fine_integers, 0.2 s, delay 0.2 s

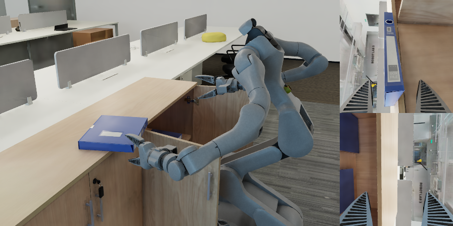R 335 -253 488, 99 -1 -16, 16 0 99, 118. L 391 508 422, 87 -47 -14, -13 6 -99, 98. Camera -249 1665 1056, 35 -87 -34, -93 -37 0
33486,-25255,48803,13262,13256,11202,11820,39104,50772,42236,-10151,16917,-14696,9837

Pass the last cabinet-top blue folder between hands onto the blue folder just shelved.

33485,-25256,48788,13275,13259,11215,11882,40407,50042,42094,-10130,16987,-14627,3716
